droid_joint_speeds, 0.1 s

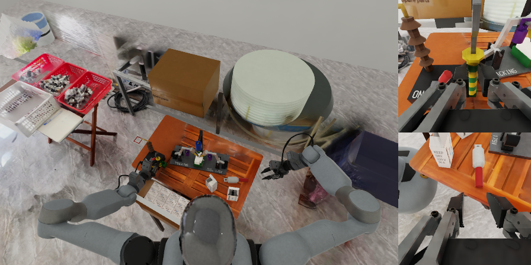R joints 32 23 -89 75 47 14 -69, 451 -307 123, -2 66 -75, 100 3 0, 35. L joints 150 18 -70 -105 -77 -29 -12, 540 284 119, 86 -39 -34, -41 -91 0, 16. Camera -110 4 1338, 57 3 -82, 3 -100 -2

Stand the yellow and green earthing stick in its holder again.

[0.00, 0.00, 0.00, 0.00, 0.00, 0.00, 0.00, 0.63, 0.03, 0.08, -0.02, 0.04, -0.05, -0.01, -0.02, 1.00]
